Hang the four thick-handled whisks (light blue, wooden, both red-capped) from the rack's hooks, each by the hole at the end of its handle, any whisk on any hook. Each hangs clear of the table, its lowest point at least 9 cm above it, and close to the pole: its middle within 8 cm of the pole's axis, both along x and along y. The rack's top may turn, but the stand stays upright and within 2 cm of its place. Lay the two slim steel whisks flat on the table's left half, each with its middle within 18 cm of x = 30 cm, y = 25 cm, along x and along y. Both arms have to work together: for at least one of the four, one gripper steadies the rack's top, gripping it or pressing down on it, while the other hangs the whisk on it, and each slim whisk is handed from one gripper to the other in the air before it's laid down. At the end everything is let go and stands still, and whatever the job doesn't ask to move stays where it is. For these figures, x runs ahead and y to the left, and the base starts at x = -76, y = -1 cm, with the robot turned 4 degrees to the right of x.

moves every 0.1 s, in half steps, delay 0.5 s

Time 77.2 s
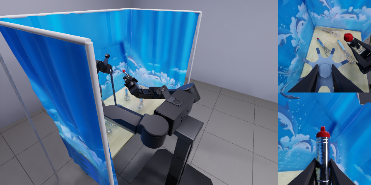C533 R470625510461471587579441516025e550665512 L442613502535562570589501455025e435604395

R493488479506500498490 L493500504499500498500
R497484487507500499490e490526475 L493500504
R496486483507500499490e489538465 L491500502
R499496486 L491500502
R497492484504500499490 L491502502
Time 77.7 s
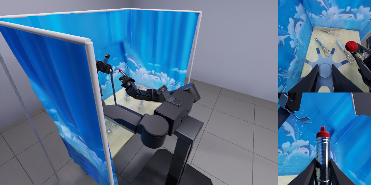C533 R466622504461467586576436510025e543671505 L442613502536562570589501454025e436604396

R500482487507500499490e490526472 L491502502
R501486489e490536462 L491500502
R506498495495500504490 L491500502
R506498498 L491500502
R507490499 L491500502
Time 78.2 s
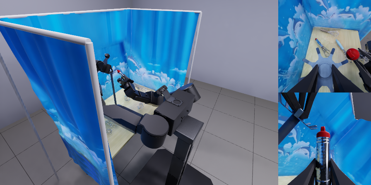C533 R465621501461465585574434507025e540676500 L442613502537562569588501453025e436604397

R507490499 L491502502
R506490498 L491500502
R504492499 L491500502
R503494500 L491502502
R503498500 L491502502
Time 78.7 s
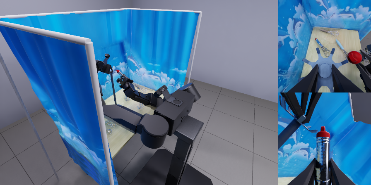C533 R464620500460464584574433506025e539680496 L442613502537562569588500453025e436604397

L491500502
L491500502
L491502502
L491500502
R498502501 L491500502
R496506501 L491500502
R493508501e497526471 L491500502
R491512502e496530464 L491502502
R491522502493500501490 L491500502
R491514502 L491500502
R495506504 L491502502
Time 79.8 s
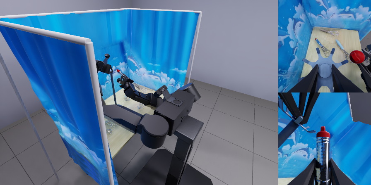C533 R464619499461463584575434505025e539680495 L442613502537562569588500453025e436604397

R496504501 L491500502
R494504499 L491500502
R494504499 L491500502
R494504499 L491500502
R497504500 L491500502
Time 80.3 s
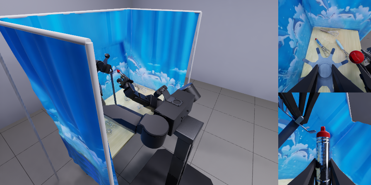C533 R464620500462462584575435505025e539684491 L442613502537562569588500453025e436604397

L491500502
L491500502
L491502502
R498504501 L491500502
R497506500 L491500502
R496506501 L491500502
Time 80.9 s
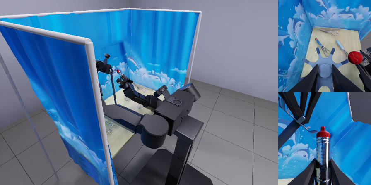C533 R464620500461462584575434505025e539684491 L442613502537562569588500453025e436604397

R494506499e499518480 L491500502
R494506499e498520476 L491500502
R496514501 L491500502
R494510502 L491500502
R494506505 L491500502
R493506504 L491500502
R493506501 L491502502
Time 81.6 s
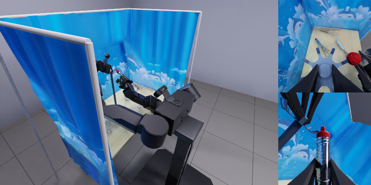C533 R463621500461461584576435505025e539685490 L442613502537562569588500453025e436604397

R493508501 L491502502
R493508501 L491500502
R496506501 L491500502
R497504500 L491500502
L491500502
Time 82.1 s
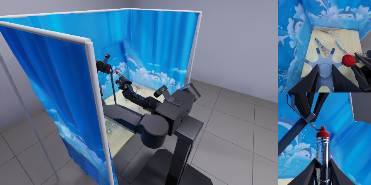C533 R461623500461462584575434505025e538687487 L442613502537562569588500453025e436604397

L491500502
L491500502
L491500502
L491500502
L491500502
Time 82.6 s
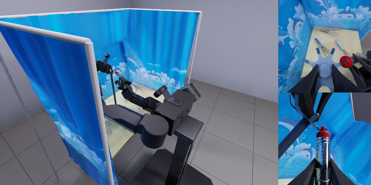C533 R460624500461462584575434505025e538687486 L442613502537562569588500453025e436604397

L493500501
L491500502
R500500500 L493500501
R498502501500500503490 L493500501
R496504501500500510490 L493500501
R493506501502502512490 L493500501
R489510499501502514490 L493502501
R486512499501502517490 L493500501
R483514501501502517490 L493500501
R480512501501502517490 L493500501
R481512502500502518490 L493500501
R480510504501502520490e473482499 L491500502
R484506503500500510490e482478512 L491500502
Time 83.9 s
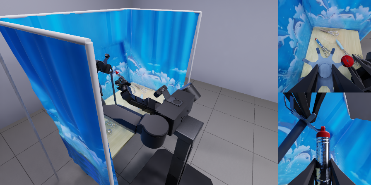C533 R459625500468455584584445503025e536688484 L442613502537562569588500453025e436604397

R484508503502500509490 L490500500
R488500502505500519490 L493500501
R487506500502500512490 L490500500
R486504501500500510490e481478508 L490500500
R490498503503500516490e478472511 L492500499
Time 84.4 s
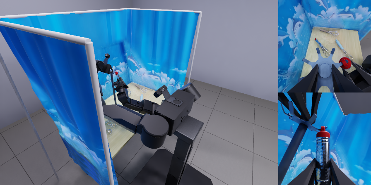C533 R456627500477451584592461502025e531687480 L442613502537562569588500453025e436604397

R488504502502500512490 L489500499
R490500500501500507490 L490500500
R494498499 L493500501
R497498500e496490508 L492500499
R500496500500500500519e498490510 L492500499
